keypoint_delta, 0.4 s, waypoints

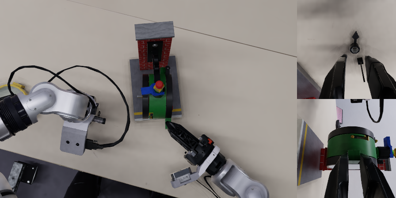R 46 752 99, -76 -2 65, 1 -100 -2, 14. L -134 813 138, 1 100 8, -97 -1 23, 23. Camera 848, 0 98 20, 100 0 0

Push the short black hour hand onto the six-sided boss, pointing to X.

R502501500498485499498513500 L499523500495499501504500499
